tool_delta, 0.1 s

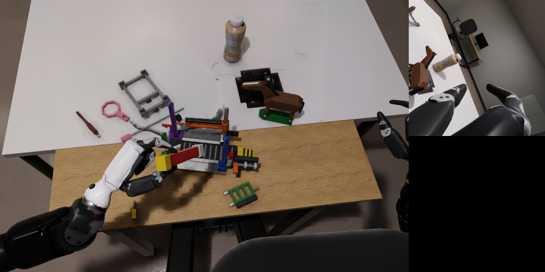R 379 554 341, -59 2 80, 35 -89 28, 26, tips -1 92 171, -1 139 178, -14 100 120, -32 100 120, -50 102 118. L -57 549 224, 99 14 10, -2 -50 86, 21, tips -1 101 163, -4 141 174, 7 102 116, 26 106 115, 44 111 111. Camera 872, 0 90 45, 100 0 0

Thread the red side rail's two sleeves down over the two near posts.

R500500500500500500504t500500500i500500500r500500500 L500501501500500500479i500500500
